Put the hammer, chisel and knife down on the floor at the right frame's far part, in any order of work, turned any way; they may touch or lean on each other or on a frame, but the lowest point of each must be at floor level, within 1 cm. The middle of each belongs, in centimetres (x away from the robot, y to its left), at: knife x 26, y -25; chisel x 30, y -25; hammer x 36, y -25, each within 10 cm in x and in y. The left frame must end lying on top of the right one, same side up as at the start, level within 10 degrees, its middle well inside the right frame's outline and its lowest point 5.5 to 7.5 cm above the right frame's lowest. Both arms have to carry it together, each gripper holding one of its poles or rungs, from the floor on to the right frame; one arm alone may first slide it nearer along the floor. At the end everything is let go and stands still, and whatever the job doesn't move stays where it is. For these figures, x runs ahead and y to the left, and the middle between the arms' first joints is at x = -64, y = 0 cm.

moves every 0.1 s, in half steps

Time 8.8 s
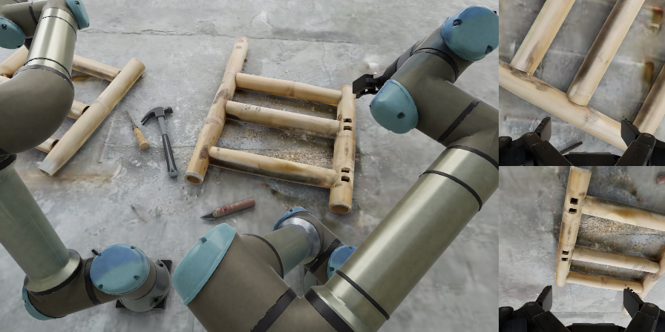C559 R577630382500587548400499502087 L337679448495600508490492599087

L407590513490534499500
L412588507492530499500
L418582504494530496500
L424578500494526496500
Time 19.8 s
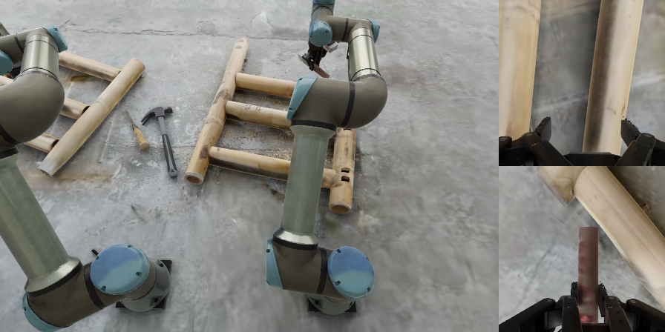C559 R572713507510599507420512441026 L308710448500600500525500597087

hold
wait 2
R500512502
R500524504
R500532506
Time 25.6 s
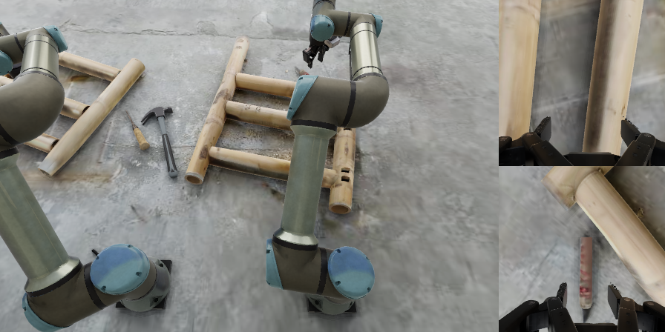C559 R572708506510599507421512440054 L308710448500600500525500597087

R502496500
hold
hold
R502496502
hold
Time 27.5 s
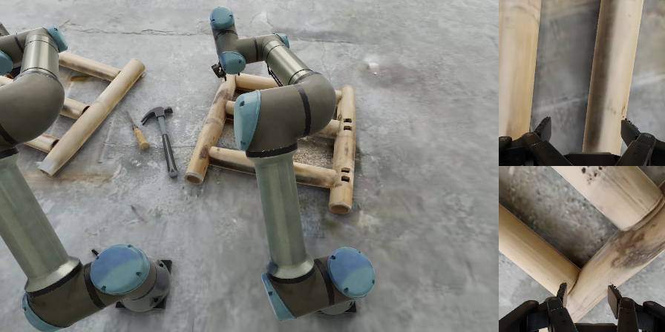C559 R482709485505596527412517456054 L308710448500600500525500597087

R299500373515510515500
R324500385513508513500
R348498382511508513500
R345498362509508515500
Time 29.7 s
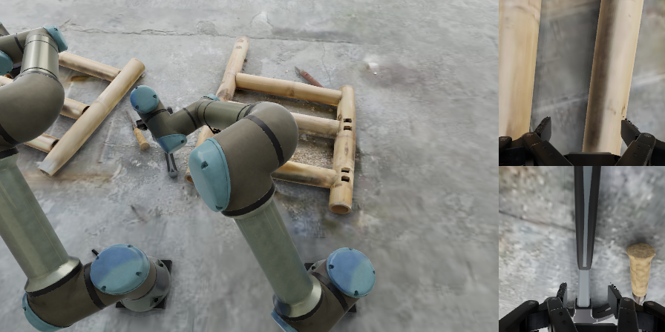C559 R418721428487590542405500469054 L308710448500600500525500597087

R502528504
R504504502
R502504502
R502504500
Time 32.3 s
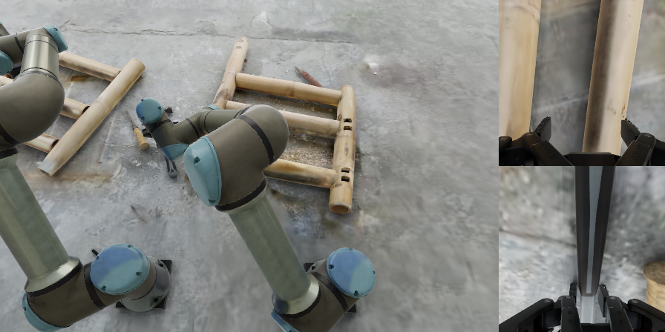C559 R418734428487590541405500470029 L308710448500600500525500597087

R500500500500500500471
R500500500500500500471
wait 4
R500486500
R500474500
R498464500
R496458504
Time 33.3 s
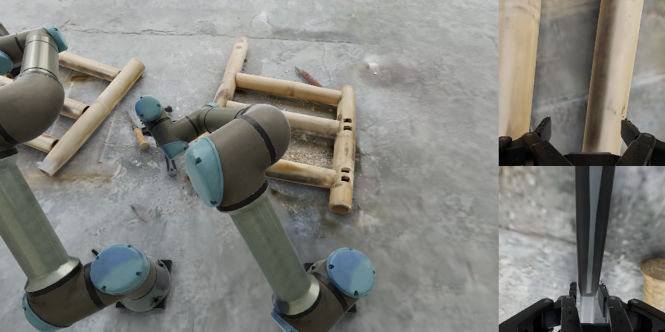C559 R419731428488590541405501470029 L308710448500600500525500597087

R496458504
R498458502
R498458502
R498458502
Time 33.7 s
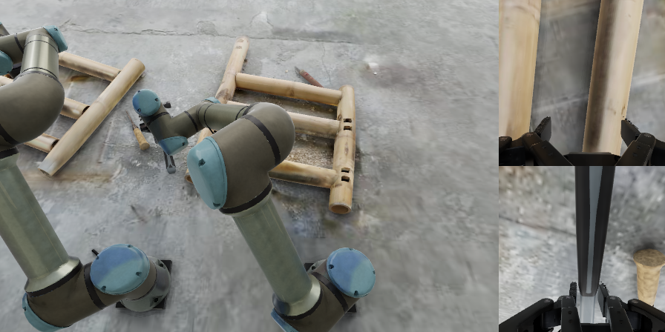C559 R419725428488590541405501470029 L308710448500600500525500597087

R498458502
R498456502
R496456502
R496458504
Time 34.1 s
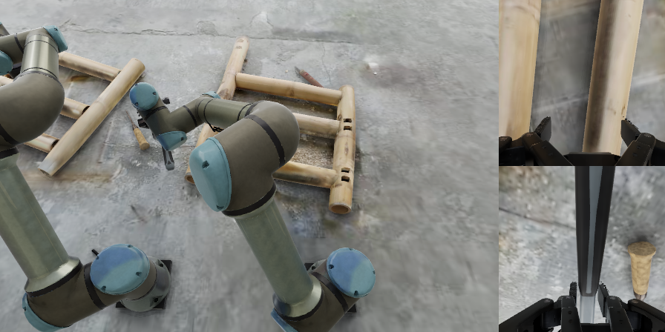C559 R419719428488590541405501470029 L308710448500600500525500597087

R496458502
R498458502
R498456502
R498458502
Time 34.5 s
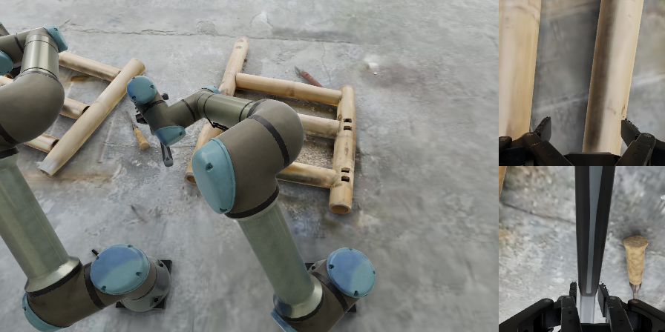C559 R419713428488590541405501470029 L308710448500600500525500597087

R498456502
R498458502
R498470502
R498482502
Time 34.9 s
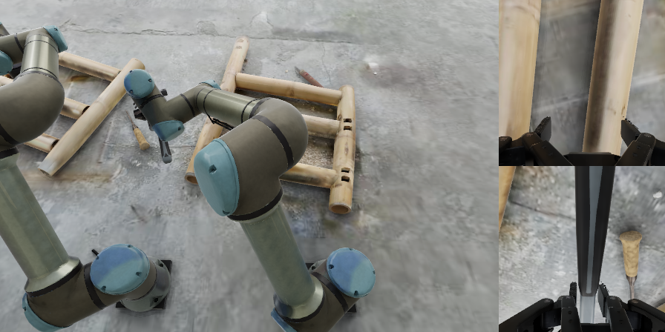C559 R419708428487590541405501470029 L308710448500600500525500597087

R498490502
R498490502
R498492502
R498496500
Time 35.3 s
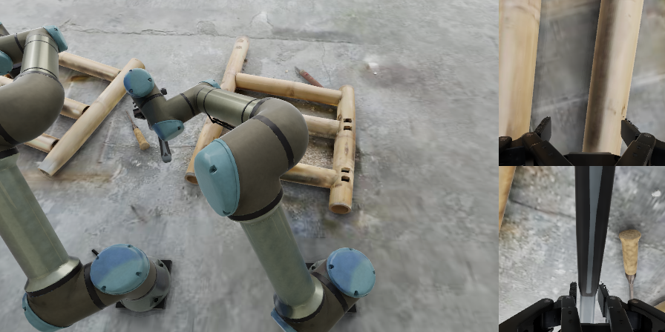C559 R418707429487590541405500470029 L308710448500600500525500597087

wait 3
R505500516
R525498558502498498490
R556500622
R597506683502496494490
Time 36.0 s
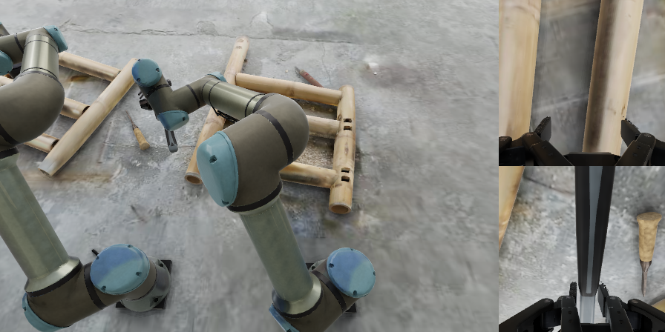C559 R424706443487590542405502468029 L308710448500600500525500597087

R636508728501494492490
R683510758501494490490
R632510668502496494490
R662512672501496492490
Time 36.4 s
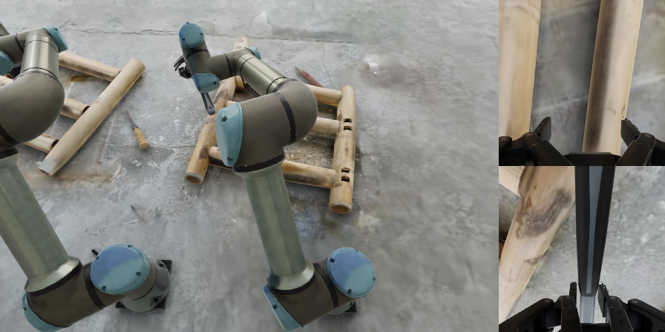C559 R451706481490590543406507465029 L308710448500600500525500597087

R712512692503494490490
R694508673503496492490
R710516648501496492490
R752516649501492492490
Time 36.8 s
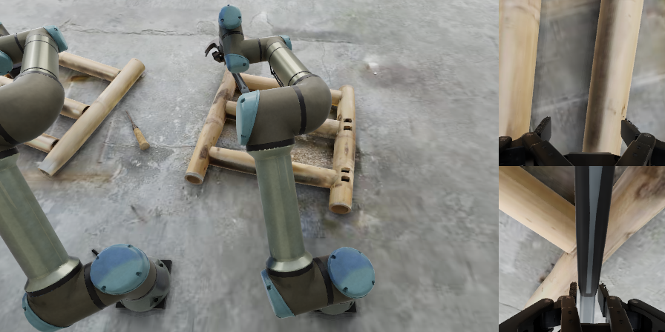C559 R488707512494589545408513462029 L308710448500600500525500597087

R731512632503496492490
R725516601501496492490
R744516591503496492490
R723514579503496492490
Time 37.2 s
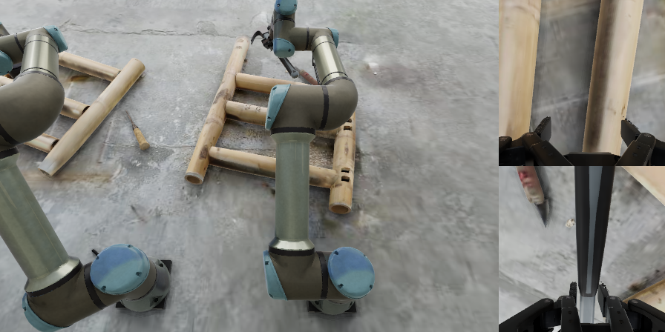C559 R535708534498588548410519460029 L308710448500600500525500597087

R692518549502496494490
R682514538502496494490
R720514541501498492490
R634514518
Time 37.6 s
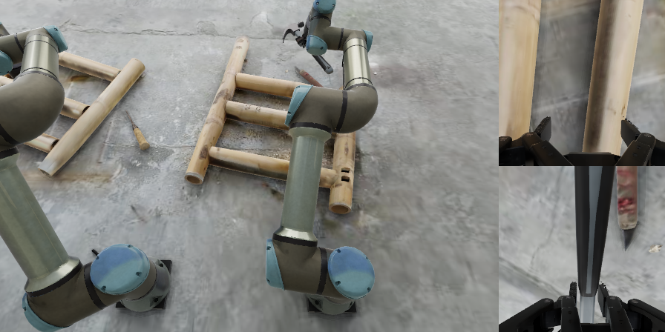C559 R569709541501587549412524459029 L308710448500600500525500597087

R555512506
R514510499
R502508500
R502508500
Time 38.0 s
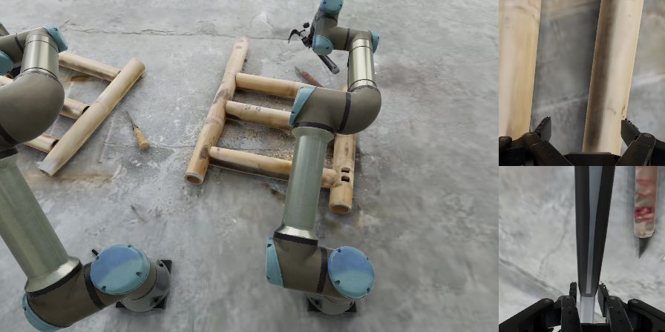C559 R573709541501587549412524458029 L308710448500600500525500597087

R502506500
R502510498
R502506498
R500502500
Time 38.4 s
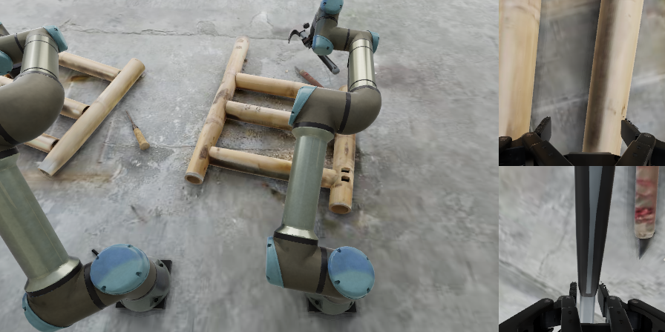C559 R573710541501588548412524458029 L308710448500600500525500597087

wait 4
R500512502
R500524506
R501532508
R499528508
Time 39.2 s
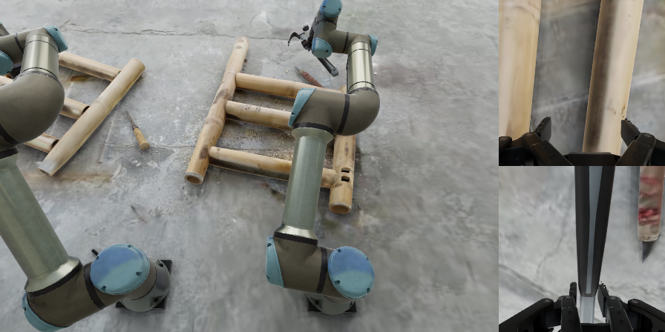C559 R573714542501588548412523458029 L308710448500600500525500597087

R498528506
R498528506
R498530506
R499528508
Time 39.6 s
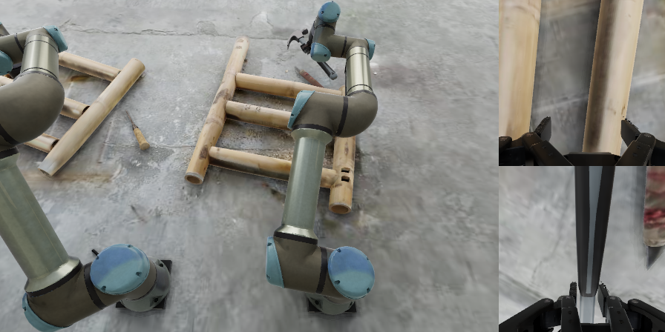C559 R573720543501588548412523458029 L308710448500600500525500597087

R498528504
R498530502
R498532500
R498532500
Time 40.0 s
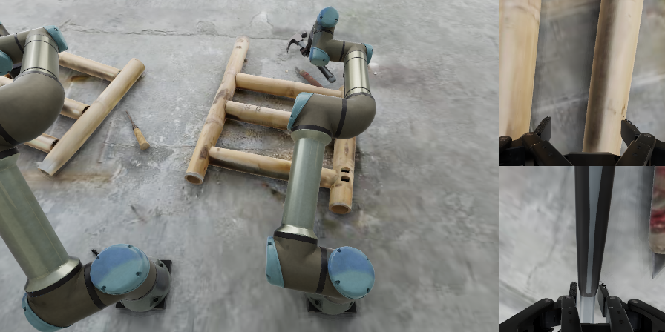C559 R573725544501588548412524458029 L308710448500600500525500597087

R498528500
R498520500
R498516500
R498510500
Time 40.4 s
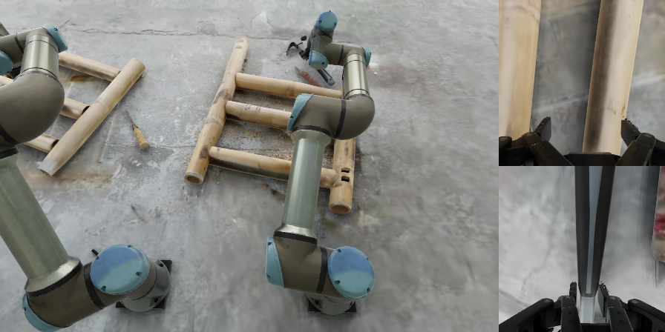C559 R573728544501588548412524458029 L308710448500600500525500597087

R498510498
R498510498
R498510498
R498504500500500498525
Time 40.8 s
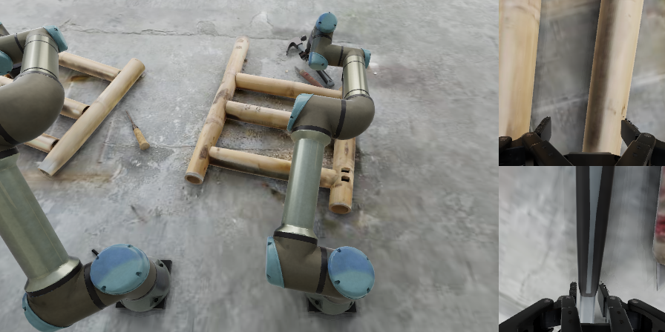C559 R573729544501587548412524458029 L308710448500600500525500597087

R498504500500500498525
R498504500500500500525
R498504500500498500518
R498504500500500500507
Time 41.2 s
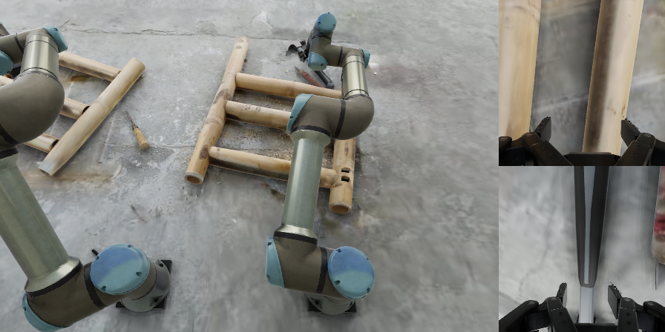C559 R573730544501587549412524458054 L308710448500600500525500597087

hold
hold
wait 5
R500488498
R500476496
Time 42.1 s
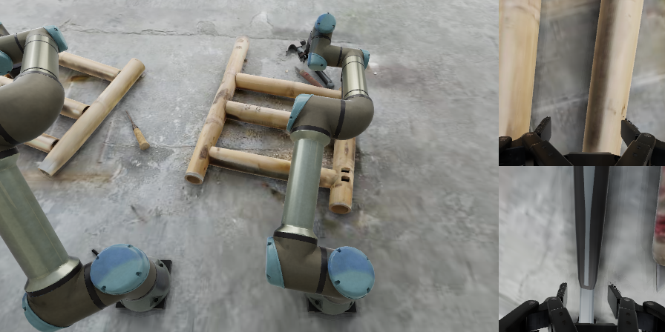C559 R573730544501588548412524458054 L308710448500600500525500597087

R500464496
R502458498
R502460498
R502460496
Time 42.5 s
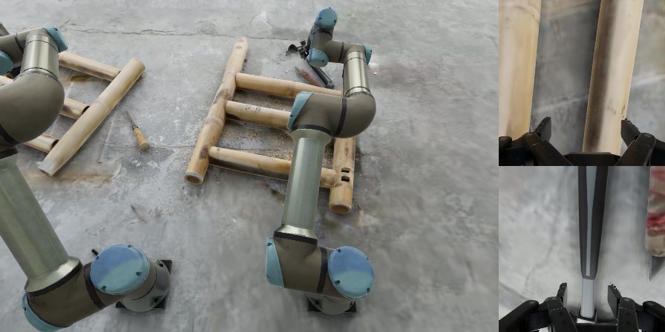C559 R573724543501588548412524458054 L308710448500600500525500597087

R502460496
R502462496
R502460498
R502460498
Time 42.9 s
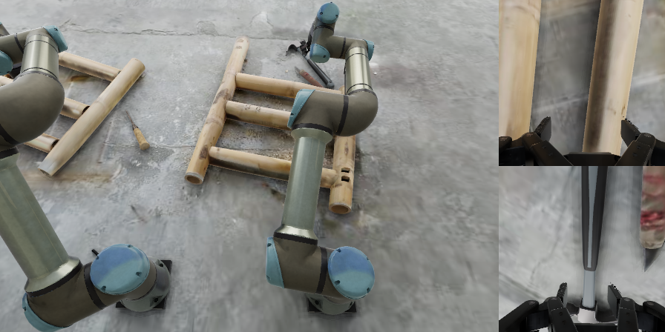C559 R573719542501588548412524458054 L308710448500600500525500597087

R502458498
R502458498
R502456498
R504456498
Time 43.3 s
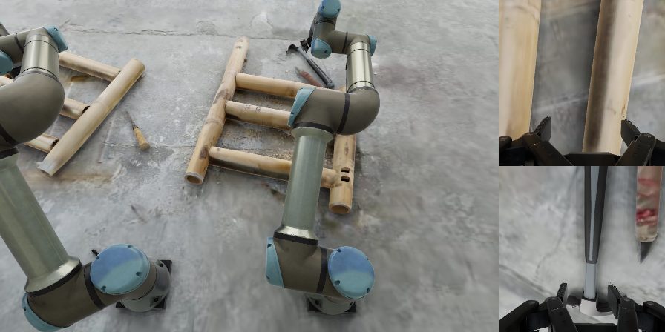C559 R573713541501588548412524458054 L308710448500600500525500597087

R504458498
R504458498
R504470500
R504480500
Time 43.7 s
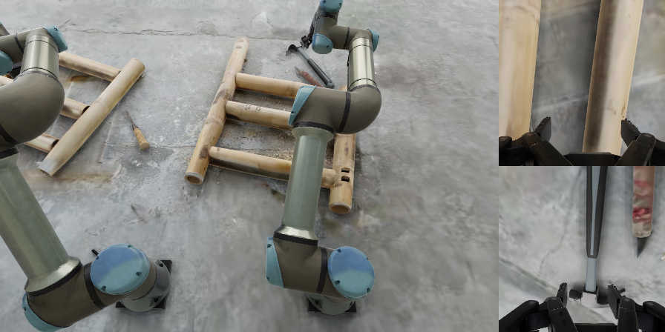C559 R573709541501588548412524458054 L308710448500600500525500597087

R504488502
R504492500
R504490500
R504494500
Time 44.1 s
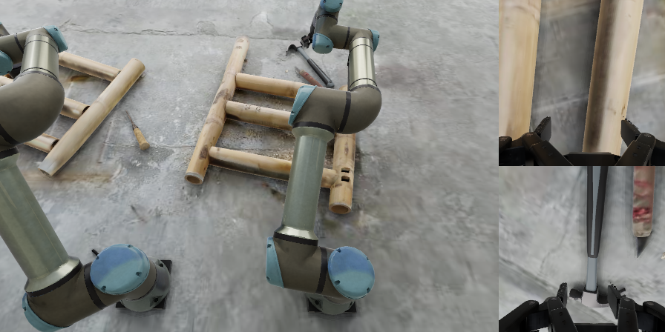C559 R573708541501588548412524458054 L308710448500600500525500597087

R502492502
R502496502
hold
hold
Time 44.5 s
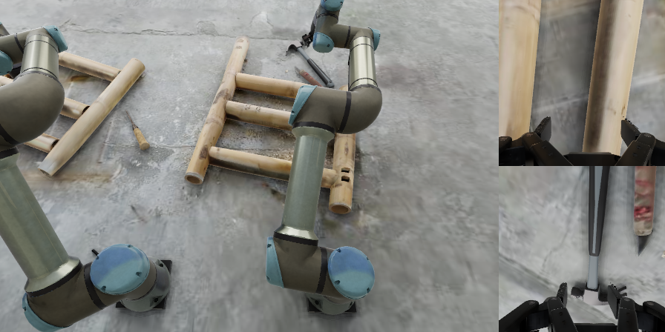C559 R573707541501587549412524459054 L308710448500600500525500597087

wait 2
R476502498
R409504491498498504500
R309506475495496508500
R215500452493494511500
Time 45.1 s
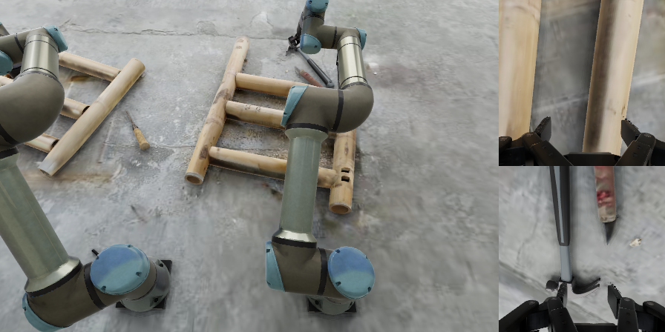C559 R551709538497589546412520457054 L308710448500600500525500597087

R294498462494496506500
R258500437494496506500
R197504393491496509500
R232504403493496509500
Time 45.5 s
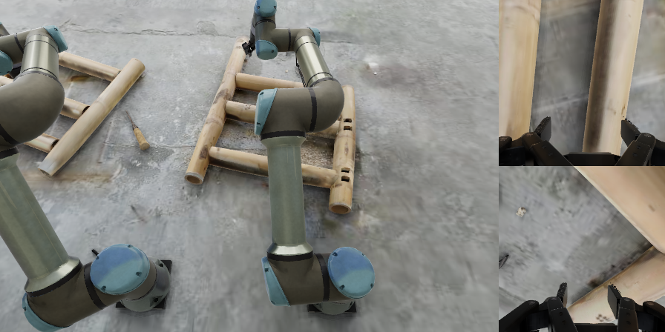C559 R501711524491591541413513453054 L308710448500600500525500597087

R231500373491496507500
R197506321489496507500
R233502338490496505500
R261502320492496505500
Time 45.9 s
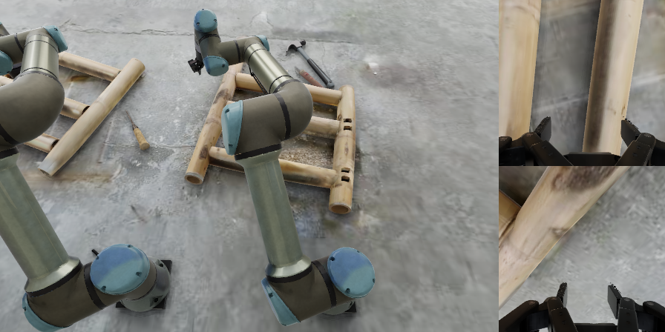C559 R454712497487593535413507451054 L308710448500600500525500597087

R256506280490496505500
R284504302492496505500
R329500311494498502500
R339504292494498500500
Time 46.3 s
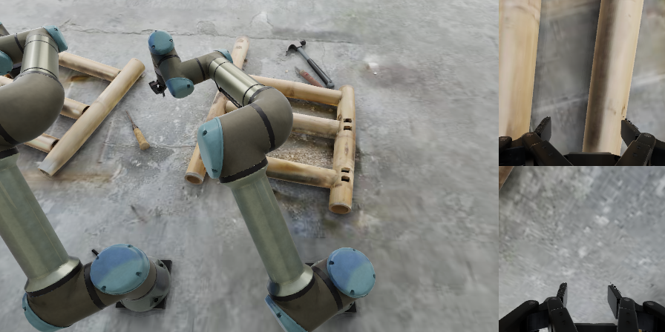C559 R417714460485594530414502449054 L308710448500600500525500597087

R361502316494496500500
R402500351496498500500
R424500372496498500500
R426500369
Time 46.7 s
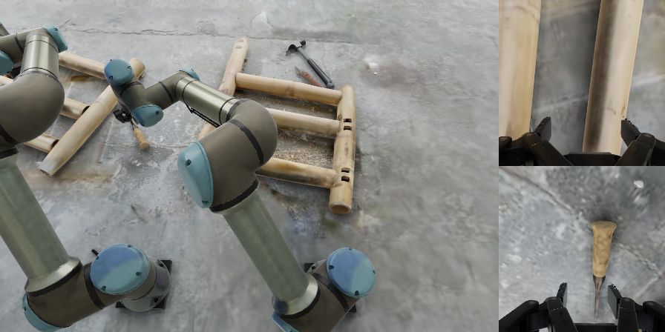C559 R396716430484595526415500448054 L308710448500600500525500597087

R470496444
R493494487
R498494500
R498494500
R498494500
R498494500
R498494500
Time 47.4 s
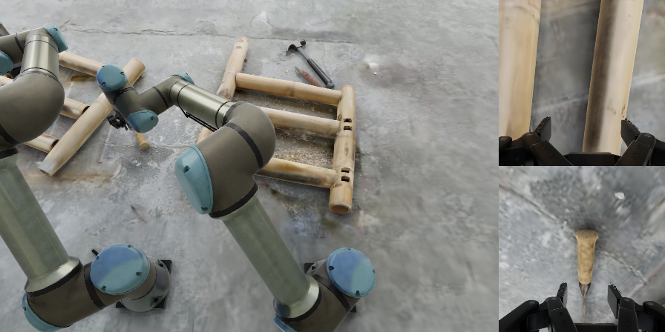C559 R394716425484595526415500447054 L308710448500600500525500597087

R498496500
hold
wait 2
R500520500
R498556504
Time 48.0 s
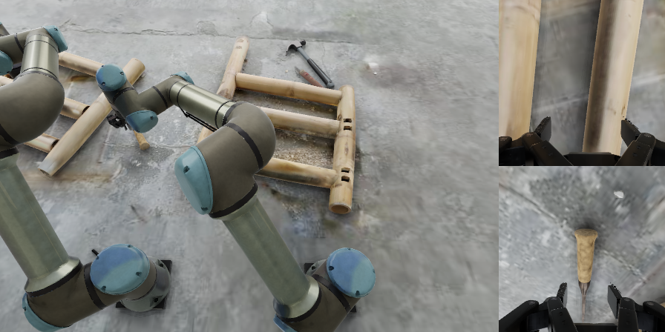C559 R394716426483595526415500447054 L308710448500600500525500597087

R500574504
R502556502
R504522500
R502510500
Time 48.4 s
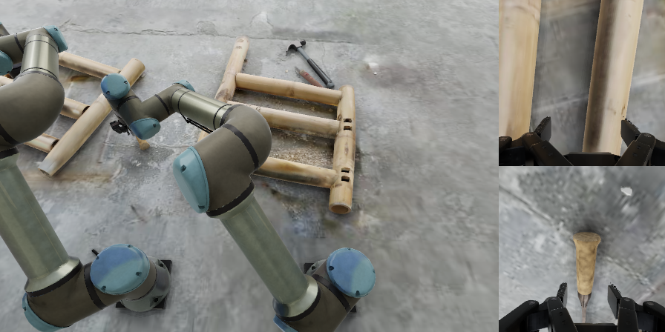C559 R394723426483595526415500447054 L308710448500600500525500597087

R502510500
R502508500
hold
hold
